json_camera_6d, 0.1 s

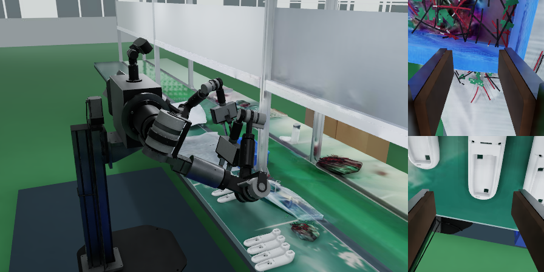R 84 175 1708, -25 91 32, 50 41 -76, 45. L 139 -17 2133, 21 92 33, -88 33 -34, 25. Camera 842, 0 -94 -34
{"right": {"position": [0.084, 0.175, 1.708], "rotation": [0.828, 0.034, 0.560, 0.501, 0.406, -0.764], "gripper": 0.045}, "left": {"position": [0.139, -0.017, 2.133], "rotation": [0.421, 0.217, -0.881, -0.882, 0.326, -0.341], "gripper": 0.025}}

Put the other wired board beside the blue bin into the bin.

{"right": {"position": [0.084, 0.176, 1.708], "rotation": [0.827, 0.032, 0.561, 0.502, 0.406, -0.764], "gripper": 0.044}, "left": {"position": [0.090, -0.008, 2.162], "rotation": [0.437, 0.156, -0.886, -0.874, 0.307, -0.377], "gripper": 0.024}}
